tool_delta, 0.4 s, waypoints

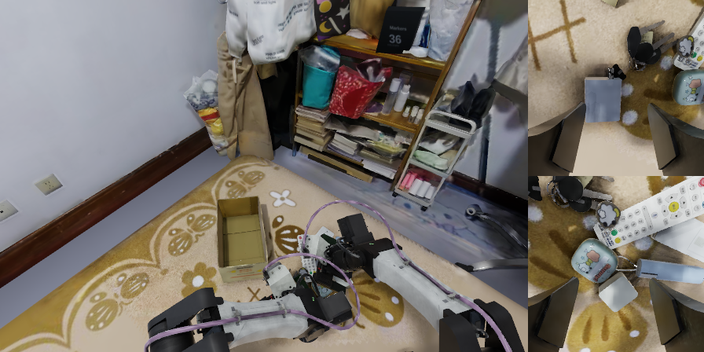R 184 780 366, -45 85 28, 29 -16 94, 83. L 63 794 270, -21 76 62, 85 -18 50, 73. Camera 866, -1 72 70, 100 1 0

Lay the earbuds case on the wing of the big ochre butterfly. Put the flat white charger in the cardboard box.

R506495504502503497499 L507504497499504499499
